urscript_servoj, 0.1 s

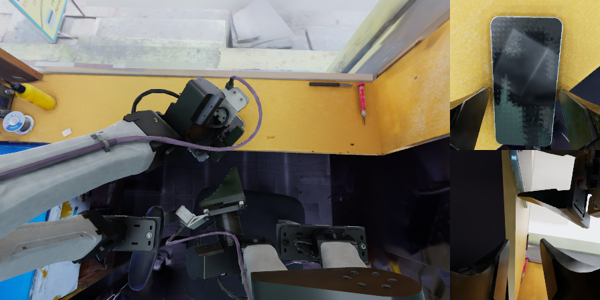R joints 95 110 20 36 75 -38, 150 -32 27, 95 24 -21, 20 6 98, 37. L joints -42 92 44 -9 0 5, 261 24 20, 42 -37 -83, -71 -70 -5, 86. Camera 92 -24 557, 22 3 -97, 4 -100 -2
servoj([1.6610, 1.9161, 0.3436, 0.6307, 1.3105, -0.6606]) # right
rq_move(147) # right
servoj([-0.7260, 1.6012, 0.7762, -0.1485, 0.0027, 0.0889]) # left
rq_move(2) # left

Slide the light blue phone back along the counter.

rq_move(145) # right
servoj([-0.6527, 1.6240, 0.7892, -0.1554, 0.0430, 0.1522]) # left
rq_move(0) # left
